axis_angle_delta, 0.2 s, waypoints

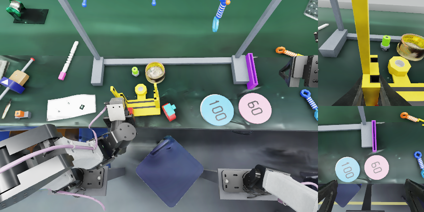R 281 -351 294, 45 3 -89, 0 -100 -3, 90. L 270 157 68, 95 6 -30, 8 -100 5, 16. Camera 55 3 715, 30 2 -95, 2 -100 -2

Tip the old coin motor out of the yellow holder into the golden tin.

right position: 0.0 0.0 0.0
left position: -0.1 1.7 0.2; rotation: 0.37 -0.30 0.88 5.6; gripper: 0.0
